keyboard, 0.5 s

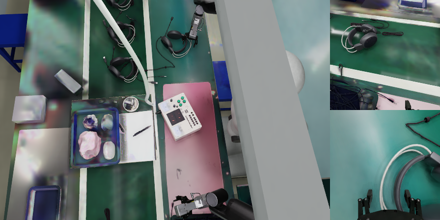R 163 1457 980, -21 89 -41, -96 -11 25, 68. L 69 1324 -51, -62 76 -20, -31 0 95, 69. Camera 1499, 0 94 33, 100 0 0

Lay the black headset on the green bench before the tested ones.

R> d17 r67 w31
